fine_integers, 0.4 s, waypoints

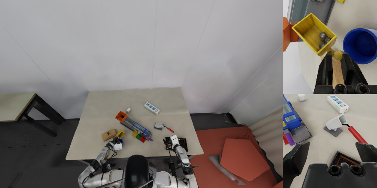R 290 -222 132, 79 38 -47, 43 -90 -1, 80. L 280 212 91, 75 -22 -62, -64 -4 -77, 13. Camera -47 -39 1093, 65 4 -76, 3 -100 -3
28959,-22225,13218,-24517,-5506,-14645,8041,27952,21181,9082,-17030,18139,-10405,1299

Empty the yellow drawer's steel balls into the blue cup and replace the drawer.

28952,-22236,13202,-24519,-5501,-14650,8044,28025,22190,8225,-15432,18268,-10396,0
